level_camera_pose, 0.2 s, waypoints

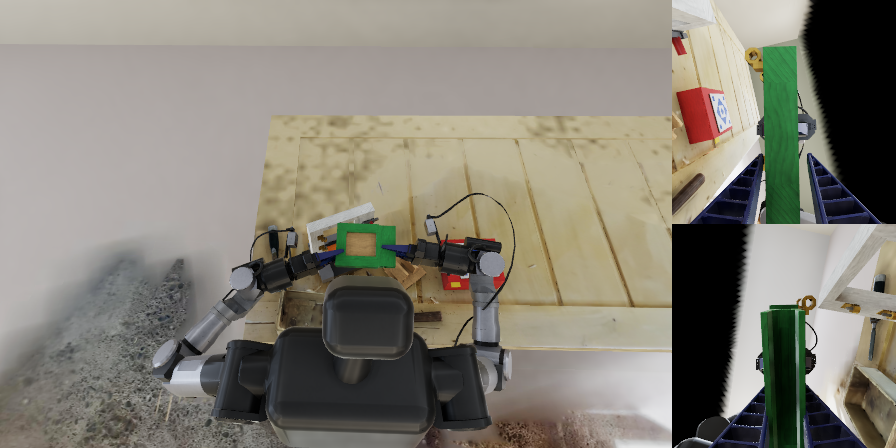R 123 982 506, -96 -3 26, 3 98 21, 24. L -4 986 493, 92 -12 36, -4 -97 -22, 38. Camera 1269, -1 86 51, 100 2 0
R531745376404497526503598521024 L499747373592488536496403478038

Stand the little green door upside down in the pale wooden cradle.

R531745377404497526503598522000 L492748371592489536497402478040
